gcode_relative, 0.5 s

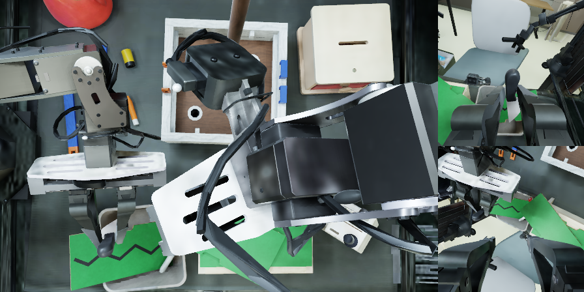R -55 13 377, -24 43 -87, 28 -83 -48, 39. L -109 134 281, -89 3 -46, -6 98 19, 14. Camera -2 3 701, 3 -3 -100, 0 -100 3

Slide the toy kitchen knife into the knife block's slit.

T1 G91 G1 X0.0 Y0.0 Z0.0 A0.0 B0.0 C0.0 S39.7
T2 G91 G1 X17.9 Y-43.3 Z1.3 A10.4 B7.3 C12.3 S0.0
